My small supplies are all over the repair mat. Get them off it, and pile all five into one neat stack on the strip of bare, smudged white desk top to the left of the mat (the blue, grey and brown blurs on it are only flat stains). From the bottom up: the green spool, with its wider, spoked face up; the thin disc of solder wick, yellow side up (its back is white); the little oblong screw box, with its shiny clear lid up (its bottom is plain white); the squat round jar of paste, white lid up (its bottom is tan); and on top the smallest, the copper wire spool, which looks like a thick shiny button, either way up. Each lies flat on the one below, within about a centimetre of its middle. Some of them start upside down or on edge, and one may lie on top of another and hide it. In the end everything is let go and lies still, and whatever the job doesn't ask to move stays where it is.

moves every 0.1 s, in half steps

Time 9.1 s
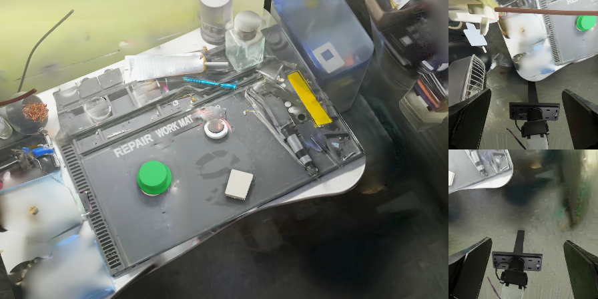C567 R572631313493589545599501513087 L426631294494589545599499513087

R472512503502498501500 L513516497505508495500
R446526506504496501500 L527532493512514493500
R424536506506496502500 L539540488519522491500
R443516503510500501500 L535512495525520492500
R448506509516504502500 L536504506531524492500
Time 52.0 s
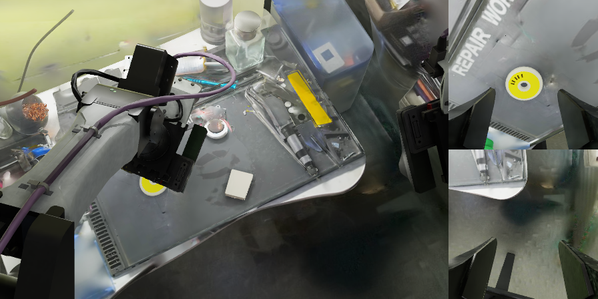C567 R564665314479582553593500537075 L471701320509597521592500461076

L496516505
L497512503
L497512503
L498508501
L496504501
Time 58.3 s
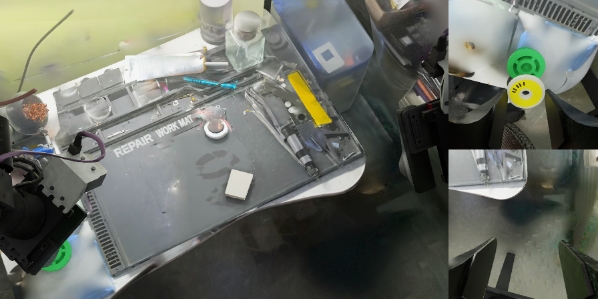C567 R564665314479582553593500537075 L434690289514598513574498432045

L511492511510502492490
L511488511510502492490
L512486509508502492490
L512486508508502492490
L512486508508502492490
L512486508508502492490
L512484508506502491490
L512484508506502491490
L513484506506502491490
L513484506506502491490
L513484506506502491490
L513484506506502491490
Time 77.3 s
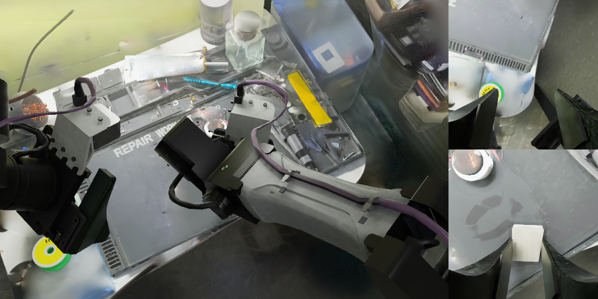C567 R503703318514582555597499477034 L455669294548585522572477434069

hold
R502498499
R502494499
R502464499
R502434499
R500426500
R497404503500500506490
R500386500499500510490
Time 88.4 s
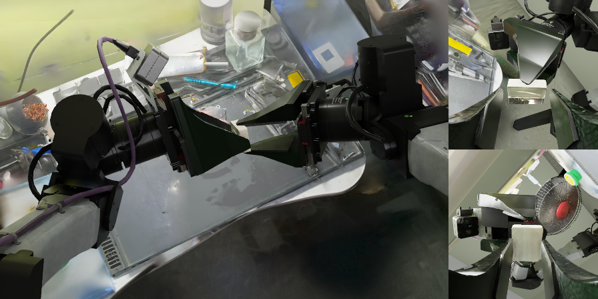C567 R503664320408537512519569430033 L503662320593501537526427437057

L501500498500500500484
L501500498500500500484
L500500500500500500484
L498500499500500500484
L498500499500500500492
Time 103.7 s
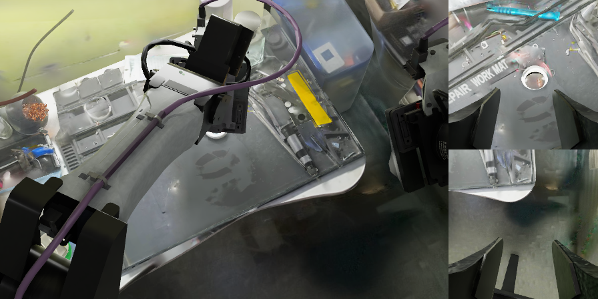C567 R559664313479582553593500537059 L491693342502585552600503492064

L521506514508496494500
L519500514508496494500
L521494514510496494500
L519494514510496494500
L520494512507496496500
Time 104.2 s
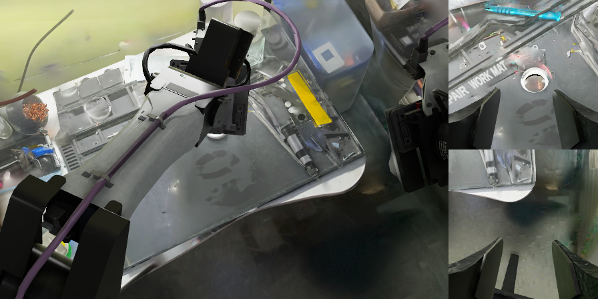C567 R559664313479582553593500537059 L491695342502585552600503493064

L519492514507496496500
L519492514507496496500
L519492514507496496500
L519492514508496494500
L519490514508496494500
L519490514508496494500
L519490514508496494500
L519490514508496494500
L519490514508496494500
L518492511507498496500
L514492510507498498500
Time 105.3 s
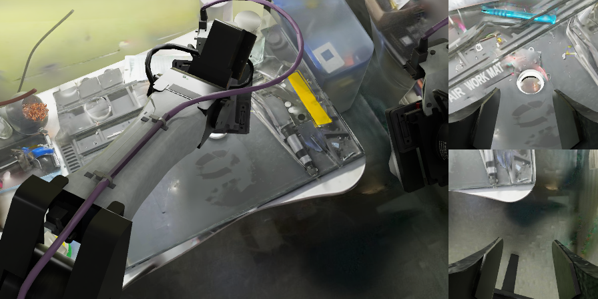C567 R559664313479582553593500537059 L493694342502584554600501494064

L508494508
L504496507
L502496507
L502496507
L502496507
L503496505
L503496505
L502496507
L503496505
L503496505
L503496505
L503496505
L503512505502492499500
L505524504502488499500
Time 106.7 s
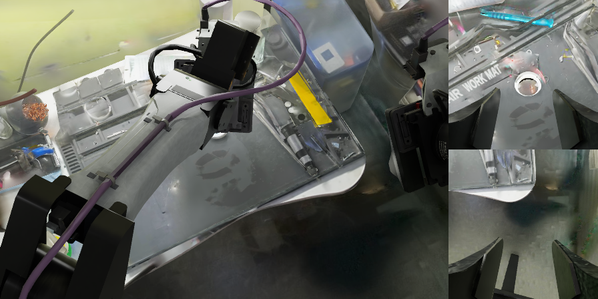C567 R559664313479582553593500537059 L494695343502583555600501496064

L506534502502484501500
L502530499500488500500
L497528497500488500500
L495524496500488500500
L494524498500488500500
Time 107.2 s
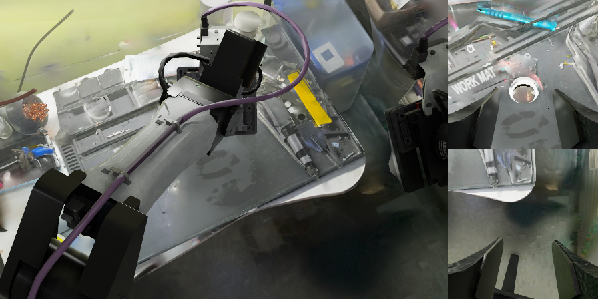C567 R559664313479582553593500537059 L495699344498583556600500503064

L495526496499490502500
L495526495498492501500
L495524495498492501500
L496520493498494501500
L494516490
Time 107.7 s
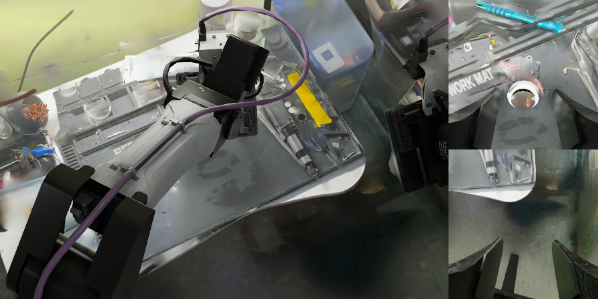C567 R559664313479582553593500537059 L495702344496583556600500508064

L494512490
L494510492
L495506495
L495506495
L495506495
L495506495
L496506493
L495506495
L495506495
L496506493
L495506495
L495506495
L496506493
L495506495
L496506493
L496506493
L496506493
L495506495498500501492
L493506494498500501492
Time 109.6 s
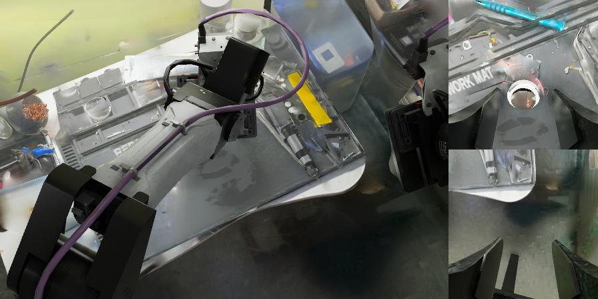C567 R559664313479582553593500537059 L495702343495583556600500508059

L495506495498500501484
L495506495498500501484
L495506495498500501484
L495506495498500501484
L495506495498500501484
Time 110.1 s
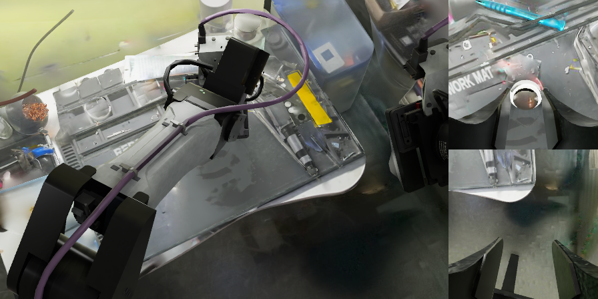C567 R559664313479582553593500537059 L495702343495583556600500508037

L495506495498500501484
L495506495498500501492
L495504495498500501492
L495506495498500501492
L495504495
L495500495
L495496495
L495468495
L495440495
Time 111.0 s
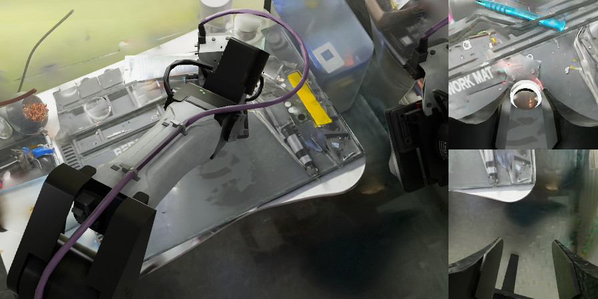C567 R559664313479582553593500537059 L494702343495583556600500508037

L489414489498502501490
L485390488500506500490
L466390474504512499490
L450392463507518496490
L452414464507520496490
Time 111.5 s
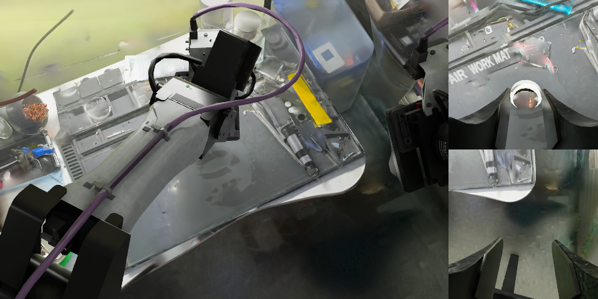C567 R559664313479582553593500537059 L491694338494584554600503506037

L447442459503522497490
L449460457504528495490
L452464456504530495490
L450450462510532492490
L455440469515534490490
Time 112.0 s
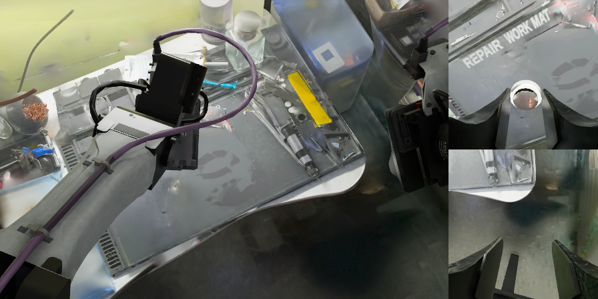C567 R559664313479582553593500537059 L475692325498587550600505495037

L458442470515532490490
L457446468513534489490
L458450466513536491490
L458454464513536491490
L458452464512536493490
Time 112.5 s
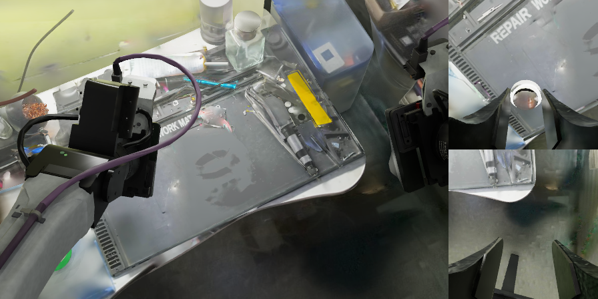C567 R559664313479582553593500537059 L463689315507586550599502483037

L457452459512538493490
L460454458510536492490
L456458449508538494490
L456460442506538493490
L461464439504538495490
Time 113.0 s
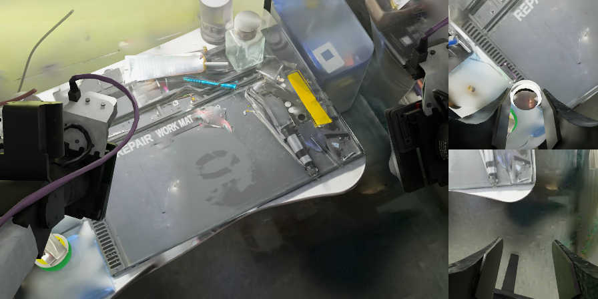C567 R559664313479582553593500537059 L450684308514584552596502471037

L462464436504540495490
L462464434502542494490
L465468432502540492490
L472472436502538492490
L484472444504538493490
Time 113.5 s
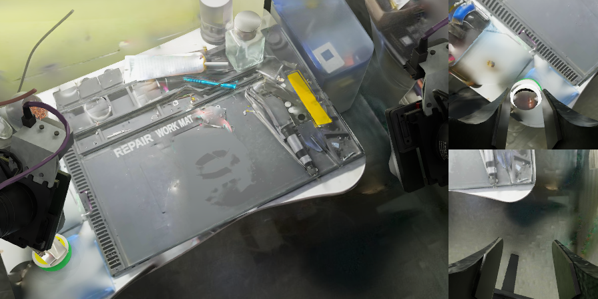C567 R559664313479582553593500537059 L438682299520585549592501461037

L492474452504536493490
L498472460506532491490
L507472473508526492490
L515476483510520492490
L519482491510518492490
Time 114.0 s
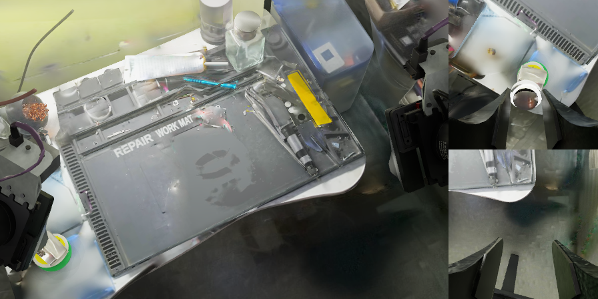C567 R559664313479582553593500537059 L433682293526586545587500450037

L519488493508514492490
L517494492508512492490
L517496492508510492490
L514498495509508490490
L512492501510508492490
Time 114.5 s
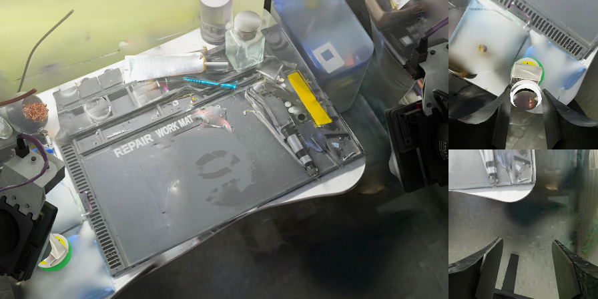C567 R559664313479582553593500537059 L434685290528586542586498449037

L511484507512508493490
L511480511514508494490
L512478509512508493490
L512480509512508493490
L512478509512508493490
L512478508512508493490
L512480508512508493490
L512478509512508493490
L512478508512508493490
L512478508512508493490
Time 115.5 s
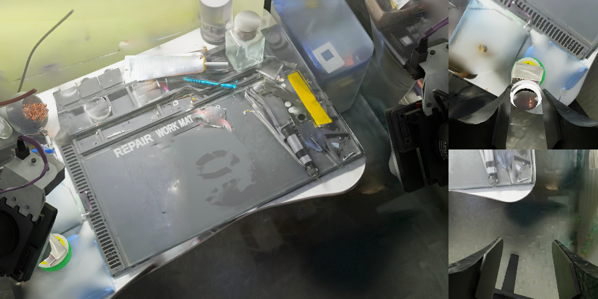C567 R559664313479582553593500537059 L433686290528586542585498448037

L512478508512508493490
L512478508512508493490
L512478508512506493490
L512480508510506492490
L511484507508504494490
L509486505507504496490
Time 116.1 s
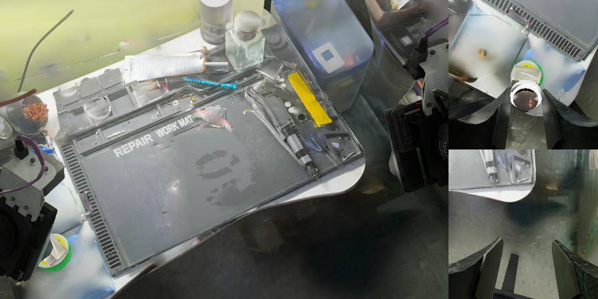C567 R559664313479582553593500537059 L434685290530584544584498446037

L507488504505504497490
L505488504505502497490
L505488504505502497490
L505488504505502497490
L505488504505502497490
L505488504505502497490
L505488504505502497490
L505488504
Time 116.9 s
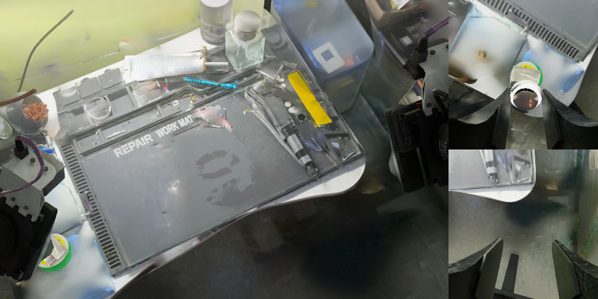C567 R559664313479582553593500537059 L435684291531584545584498446037

L503490503
L501492502
L501494502
L499496502
L499494502
L499496502
L499494502
L499496502
L499496502
L499496502
L499494502
L499496502
L501508504
L502518507
L504526509
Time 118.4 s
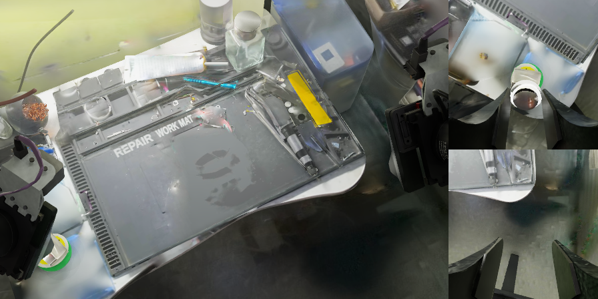C567 R559664313479582553593500537059 L435684291531583546584499446037

L504530507
L504530507
L504526507
L505528505
L507528506
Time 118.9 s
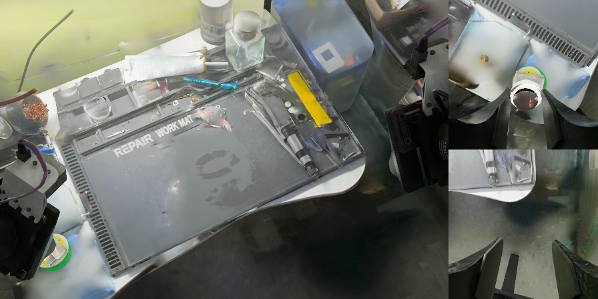C567 R559664313479582553593500537059 L434687292531582547584500446037

L507528504
L506526502
L506522500
L506520500
L506518500
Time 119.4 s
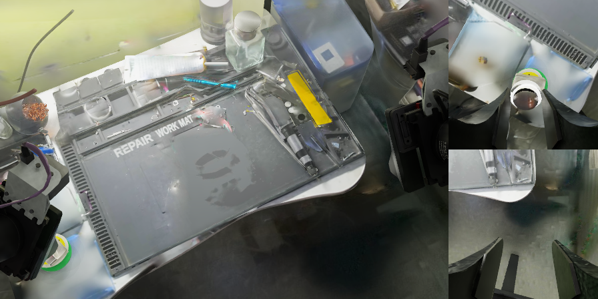C567 R559664313479582553593500537059 L435689292531582548584500445037

L506516500
L506516500
L507516498
L507516498
L507516498
L507516498495500496490
L507516498495500496490
L507514498
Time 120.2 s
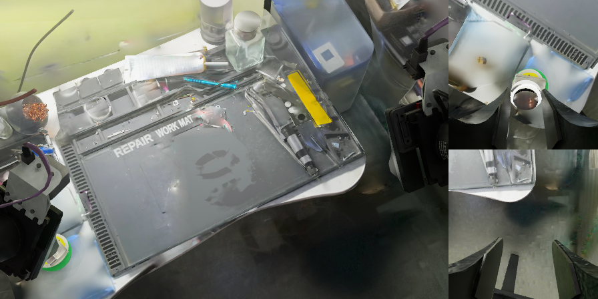C567 R559664313479582553593500537059 L435690292531583547584500445037

L506510500
L504510499
L506508500
L506508500
L506508500
L506508500
L504508499
L504508499
L502506499
L502504499
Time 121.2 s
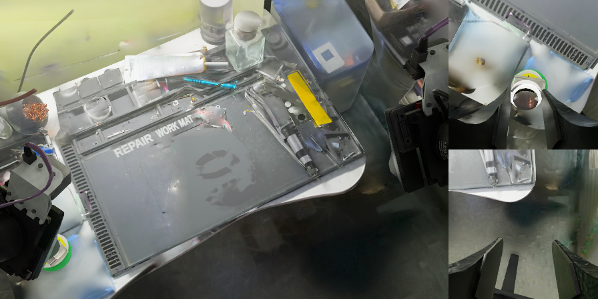C567 R559664313479582553593500537059 L435691292532583546583499445037

L502504499
L502504499
L502504499
L502504499
L502502499
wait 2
L502502501
L502506501
L502506501500500500524
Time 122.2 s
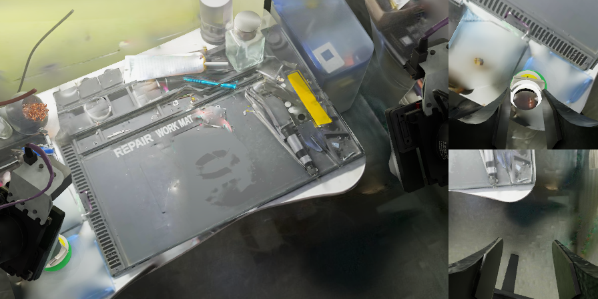C567 R559664313479582553593500537059 L435691292532583546584498445039

L502504501500500500524
L499500502500498500517
hold
hold
hold
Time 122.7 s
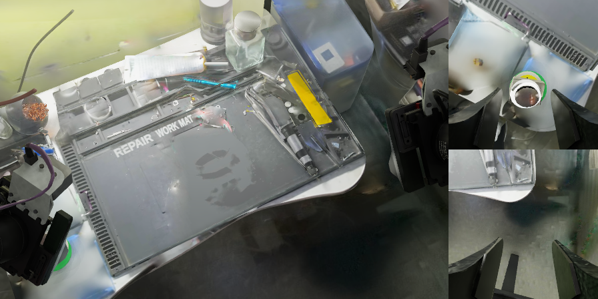C567 R559664313479582553593500537059 L435692292532583546584498446059

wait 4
L500468500
L501434498
L500400492
L500376484
L505372458
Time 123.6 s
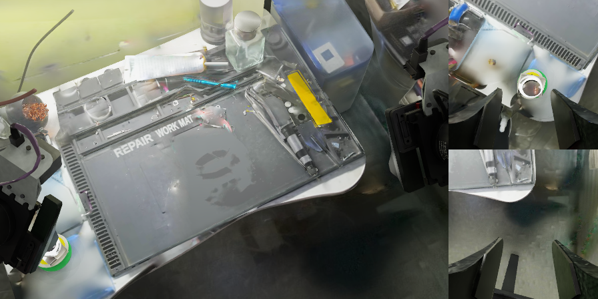C567 R559664313479582553593500537059 L435681295531582549584501446059

L512378435494500498500
L513418437490502497500
L510454449490502497500
L508484463492504498500
L505488474494504498500
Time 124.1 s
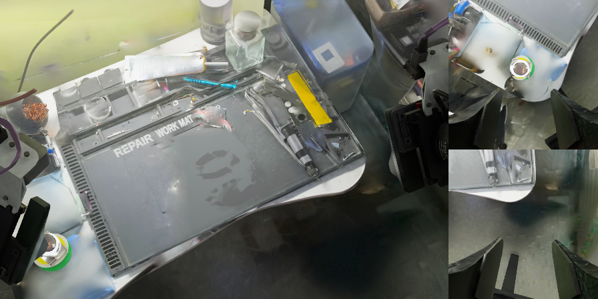C567 R559664313479582553593500537059 L436667289531582547584498446059

L500486484
L499484487
L499484489
L499484489
L498484491
L498484491
L498484491
L498484491
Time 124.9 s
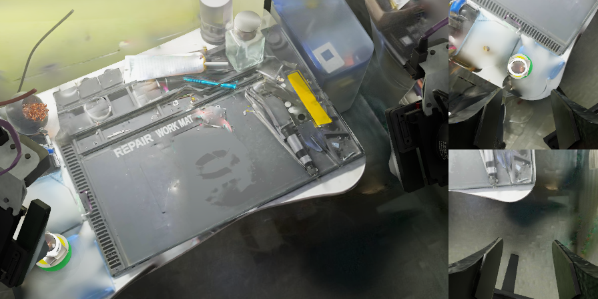C567 R559664313479582553593500537059 L436668288532583546584497446059

L498484491
L498484493
L499486496
L501490496
L501492496
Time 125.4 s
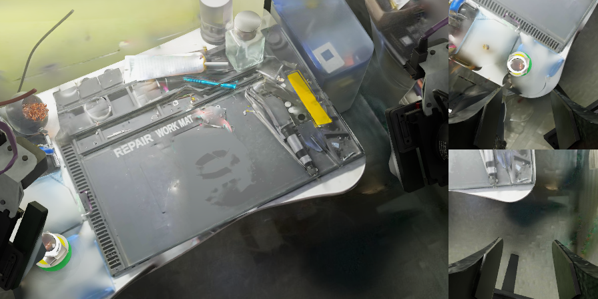C567 R559664313479582553593500537059 L436666287532583545584497445059

L501492498
L500492500
L500492500
L500492500
L500492500
L500492500
L500492500
L500492500
L500496500
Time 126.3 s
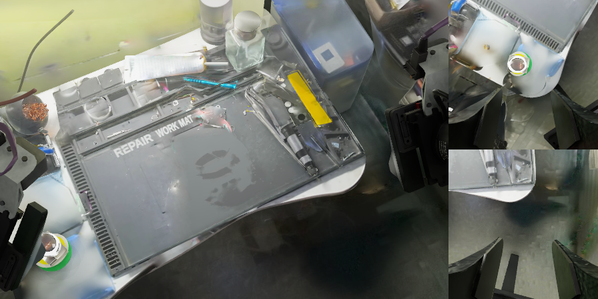C567 R559664313479582553593500537059 L436666287532583546584498445059

hold
hold
hold
hold
hold
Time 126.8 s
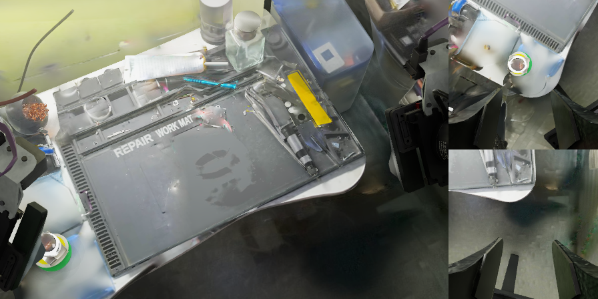C567 R559664313479582553593500537059 L436665287532583546584498445059

hold
hold
hold
hold
hold
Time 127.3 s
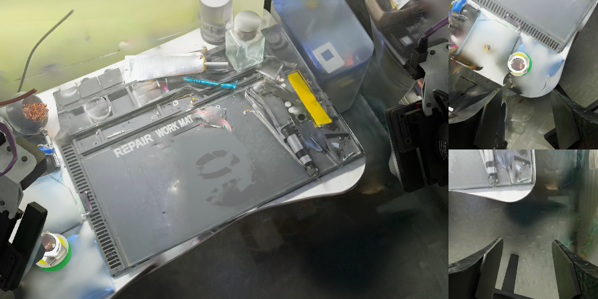C567 R559664313479582553593500537059 L436665287532583546584498445059

hold
hold
hold
hold
hold
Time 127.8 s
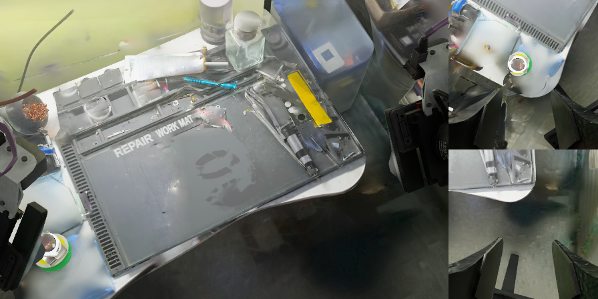C567 R559664313479582553593500537059 L436665287532583546584498445059

done
